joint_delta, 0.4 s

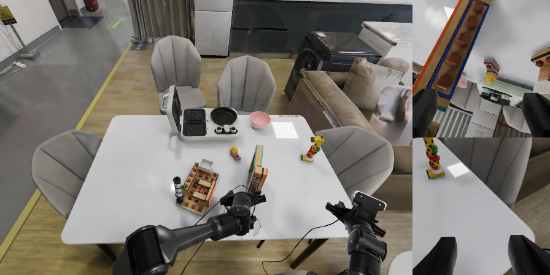R joints -38 41 -33 2 30 -3, 203 -431 227, 66 -49 -57, -58 -81 2, 43. L joints -69 104 -79 55 43 77, 297 -89 177, 72 -26 -64, 7 95 -30, 72. Camera -74 79 875, 69 -4 -73, -3 -100 2

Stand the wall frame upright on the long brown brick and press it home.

R500500500500500500501 L469575446577538547501
